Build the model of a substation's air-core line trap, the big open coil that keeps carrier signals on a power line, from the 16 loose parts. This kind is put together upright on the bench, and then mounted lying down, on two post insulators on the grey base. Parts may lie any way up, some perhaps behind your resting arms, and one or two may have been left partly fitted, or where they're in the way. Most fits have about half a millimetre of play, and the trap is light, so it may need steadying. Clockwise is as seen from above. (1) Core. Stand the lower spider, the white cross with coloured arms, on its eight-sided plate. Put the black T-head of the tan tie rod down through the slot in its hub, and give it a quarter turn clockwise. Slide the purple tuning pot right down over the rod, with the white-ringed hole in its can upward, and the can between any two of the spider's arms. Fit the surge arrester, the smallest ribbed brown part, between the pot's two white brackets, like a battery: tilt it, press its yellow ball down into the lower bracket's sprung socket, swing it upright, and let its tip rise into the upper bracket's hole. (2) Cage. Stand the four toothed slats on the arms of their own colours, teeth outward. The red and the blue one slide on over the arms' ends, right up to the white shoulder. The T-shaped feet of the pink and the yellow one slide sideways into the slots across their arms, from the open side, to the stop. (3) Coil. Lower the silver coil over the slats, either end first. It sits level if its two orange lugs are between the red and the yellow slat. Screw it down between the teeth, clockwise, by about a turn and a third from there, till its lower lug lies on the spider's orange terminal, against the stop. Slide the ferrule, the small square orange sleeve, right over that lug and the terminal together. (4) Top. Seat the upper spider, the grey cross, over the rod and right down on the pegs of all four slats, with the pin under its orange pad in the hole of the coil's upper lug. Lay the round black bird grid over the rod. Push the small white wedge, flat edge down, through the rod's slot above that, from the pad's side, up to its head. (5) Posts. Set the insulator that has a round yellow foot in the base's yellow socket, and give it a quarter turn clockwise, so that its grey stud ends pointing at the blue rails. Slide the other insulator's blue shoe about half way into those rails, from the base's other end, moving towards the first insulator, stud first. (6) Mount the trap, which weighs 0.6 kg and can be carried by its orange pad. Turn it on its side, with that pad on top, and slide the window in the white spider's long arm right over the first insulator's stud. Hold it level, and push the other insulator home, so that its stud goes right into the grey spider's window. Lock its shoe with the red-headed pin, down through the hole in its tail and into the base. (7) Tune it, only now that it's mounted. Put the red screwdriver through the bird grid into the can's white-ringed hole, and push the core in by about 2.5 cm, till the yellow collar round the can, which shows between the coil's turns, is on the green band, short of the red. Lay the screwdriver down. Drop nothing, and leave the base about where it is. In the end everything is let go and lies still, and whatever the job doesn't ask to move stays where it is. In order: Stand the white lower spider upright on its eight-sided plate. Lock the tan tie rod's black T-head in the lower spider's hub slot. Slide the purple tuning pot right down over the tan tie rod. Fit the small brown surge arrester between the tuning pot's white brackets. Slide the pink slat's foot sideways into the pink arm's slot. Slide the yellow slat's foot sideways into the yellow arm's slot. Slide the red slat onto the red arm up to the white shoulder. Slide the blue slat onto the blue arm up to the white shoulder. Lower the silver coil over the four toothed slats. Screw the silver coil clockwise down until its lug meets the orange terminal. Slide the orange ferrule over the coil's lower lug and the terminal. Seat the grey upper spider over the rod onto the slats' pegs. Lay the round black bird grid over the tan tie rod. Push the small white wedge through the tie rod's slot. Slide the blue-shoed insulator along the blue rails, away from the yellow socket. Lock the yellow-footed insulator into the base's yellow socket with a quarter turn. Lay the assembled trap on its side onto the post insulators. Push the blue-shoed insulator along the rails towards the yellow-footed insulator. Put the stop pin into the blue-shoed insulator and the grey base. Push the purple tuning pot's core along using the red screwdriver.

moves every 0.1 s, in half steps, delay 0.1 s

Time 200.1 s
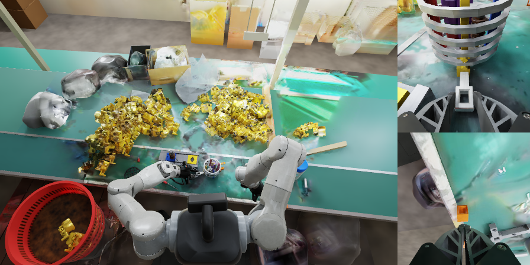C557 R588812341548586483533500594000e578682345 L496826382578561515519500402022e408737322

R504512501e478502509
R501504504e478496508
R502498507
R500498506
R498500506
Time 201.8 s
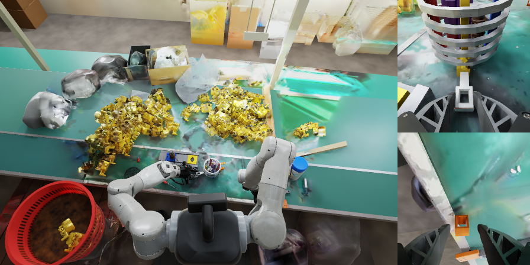C557 R592821340547587482535501594039e573688349 L496826382578561515519500402022e408737322

R513524494
R510518495
R508510496
R505502497
hold
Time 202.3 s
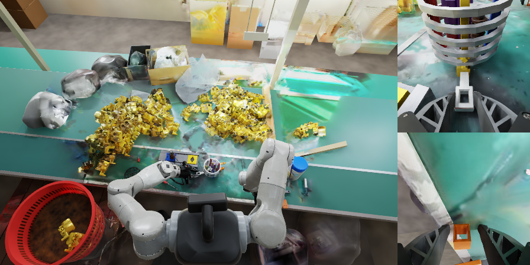C557 R594826339547587482535501594039e574693349 L496826382578561515519500402022e408737322

hold
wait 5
R501500498500500500462
R501500498500500500462
R500500500500500500476
R500500500500500500483
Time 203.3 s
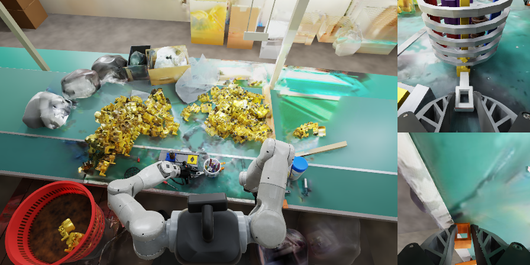C557 R594825339547586482535501594019e574692349 L496826382578561515519500402022e408737322

R500500500500500500483
R500500500500500500483
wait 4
R500488500
R500474500
R493466508495492503490
R486462516491482508490
R475470532485464518490
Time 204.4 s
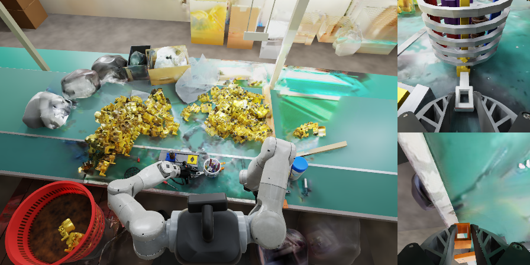C557 R593820340546587482531504595019e573688348 L496826382578561515519500402022e408737322

R466480537478450526490
R465486541476440528490
R466490545477434530490
R468492544479432531490
R471492543482432530490
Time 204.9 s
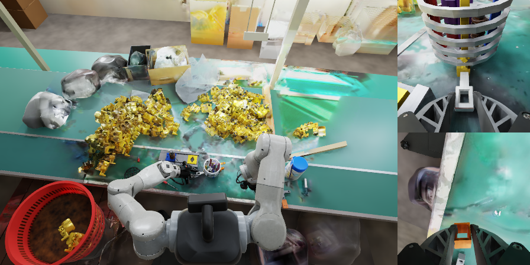C557 R583817350531594483475525593019e566679348 L496826382578561515519500402022e408737322

R471494541485432531490e504488495
R472496539487432532490e512492496
R471498537490432530490
R472498539492430529490
R473498537496430530490
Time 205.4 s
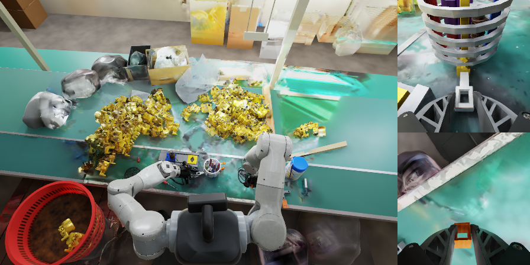C557 R575816359512598485417519552019e566677347 L496826382578561515519500402022e408737322

R473500537498430531490
R474500533501430530490
R471500535504430531490e535514497
R468502533506430532490e535516497
R466502537509430530490
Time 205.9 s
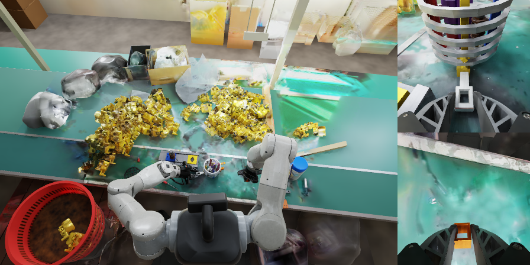C557 R568816368493599487401492486019e571679346 L496826382578561515519500402022e408737322

R468502538513428530490
R468502538515430530490
R467504535518430529490
R466504537520430530490
R466504537522432529490
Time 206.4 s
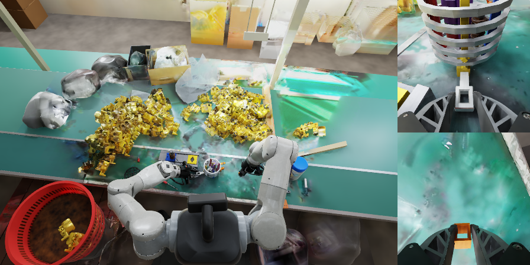C557 R559816377474596489438474426019e573685348 L496826382578561515519500402022e408737322

R467506542526432528490
R461506540526434528490
R461508540529438527490
R463510536526448522490
R466512531523456518490
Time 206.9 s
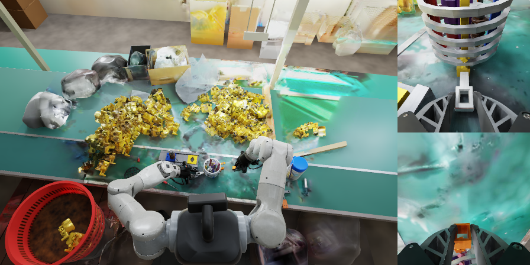C557 R549817387456589490498488401019e572694350 L496826382578561515519500402022e408737322

R467518523517470512490
R471524516512482508490
R477522507505490504490
R485522501
R491512501
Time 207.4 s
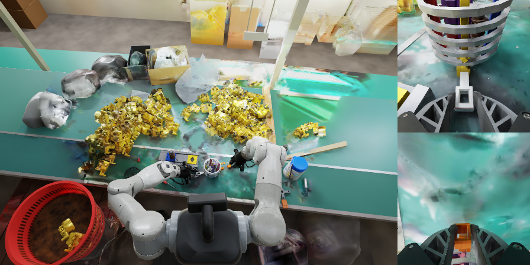C557 R543821391451587490519500402019e570702351 L496826382578561515519500402022e408737322

R496504501
hold
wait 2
R490504499501502498490
R482506498501504496490
R480506496
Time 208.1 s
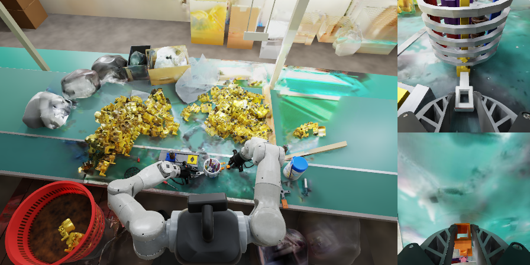C557 R541823391452587491518500402019e568703351 L496826382578561515519500402022e408737322

R485504495499500497490
R489504496
R489500496
R490500499
R490500499
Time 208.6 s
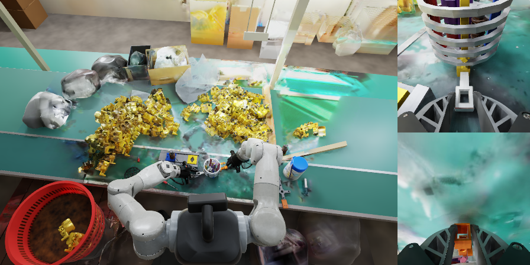C557 R538823390454588491518499402019e566703352 L496826382578561515519500402022e408737322

R490500499
R489500496
R490498499
R492498499
R494500500
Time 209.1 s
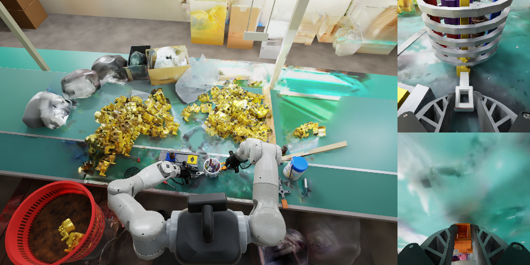C557 R536823390454588491518499402019e565702352 L496826382578561515519500402022e408737322

hold
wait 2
R496500501
R494500500
R492498499
R492498499501500498490
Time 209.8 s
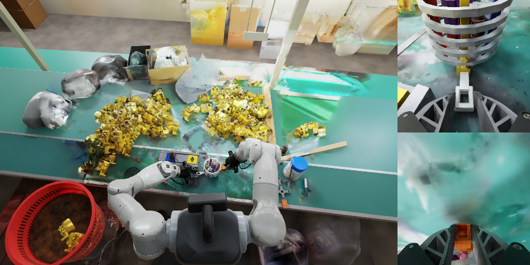C557 R535824390454588491518499402019e565702352 L496826382578561515519500402022e408737322

R492498499
R492498499
R492498497
R492498497
R496498499
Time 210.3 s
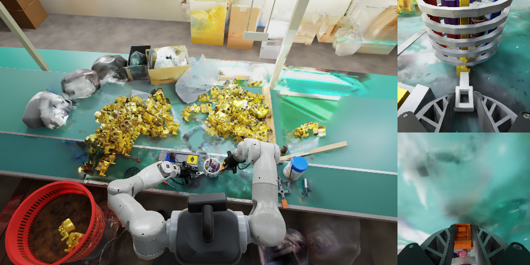C557 R533824389454589491518499402019e563701352 L496826382578561515519500402022e408737322

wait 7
R496498501
R494498500
R494500500
R494500500
R494500500
R494500500
R494500500
R494500500
R494500500
R494500500
R494500500
R494500500
R494500500
R494500500
R494500500
R494500500500500500514
R494500500500500500511
R496500499500500500508
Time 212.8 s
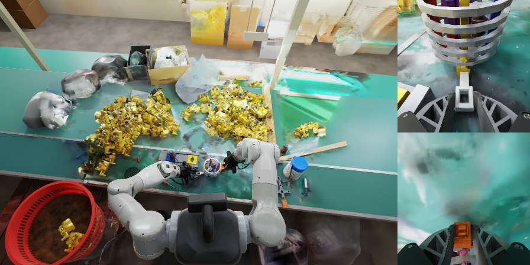C557 R532823389454589491518499402024e563701352 L496826382578561515519500402022e408737322

R509502499
R509502499
R506502500
R504502499
hold
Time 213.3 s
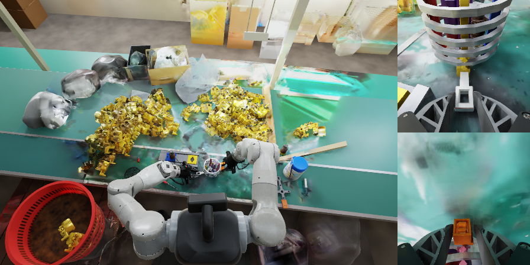C557 R531823389455589491518499402029e563700352 L496826382578561515519500402022e408737322

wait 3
R506488502
R509478503
R528462499497506497500
R545452492495510496500
R578456482489528490500
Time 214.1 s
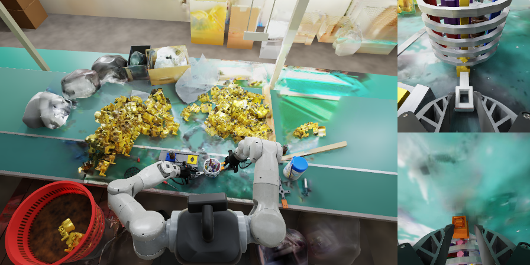C557 R536818388456589491515497401029e565695352 L496826382578561515519500402022e408737322

R599466470480544483500
R613474458477556480500
R615476459478564478500
R614480456479566476500
R610482457481568475500
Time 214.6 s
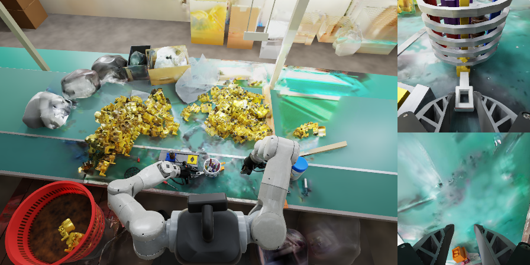C557 R563811380468595493466481408029e576683346 L496826382578561515519500402022e408737322

R607486458483570475500
R607488458487568477500
R611488457489570477500
R612488455491572476500
R613492458495566477500
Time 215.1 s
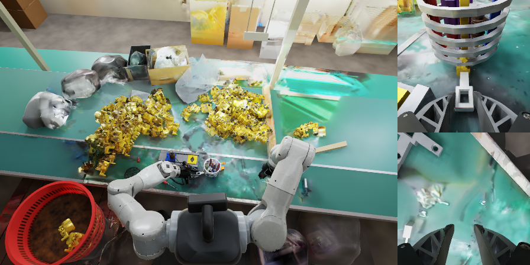C557 R593808369487599494414486451029e584675340 L496826382578561515519500402022e408737322

R610494457496562480500
R599500462497550484500
R585504467500538487500
R562518479501524492500
R539530486501512496500
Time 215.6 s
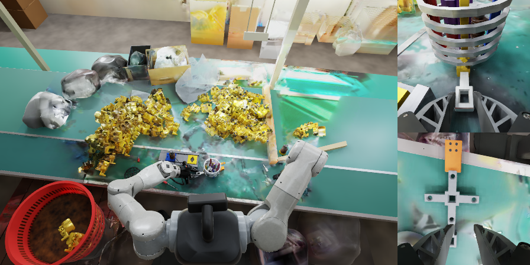C557 R617808359499600495400499495029e592675334 L496826382578561515519500402022e408737322

R517530493
R503524499
R498512506
R501504504
R500500506
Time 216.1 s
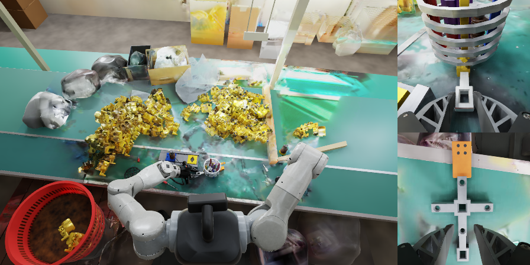C557 R621814357501600495400501499029e595679335 L496826382578561515519500402022e408737322

R499500504
R499500504
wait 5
R499512502498500499506
R499524502498500499506
R499540497
